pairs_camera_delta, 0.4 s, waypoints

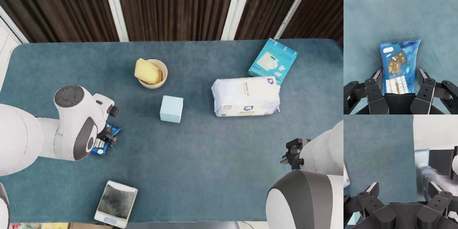R 251 147 552, 1 42 91, -8 91 -41, 85. L -239 87 902, 1 40 92, 89 41 -19, 59. Camera 872, -1 -40 -92

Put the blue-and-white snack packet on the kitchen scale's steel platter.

L: position x=+0 y=-5 z=-34 rotation rx=-0.1 ry=+0.0 rz=-0.1 grip=+1
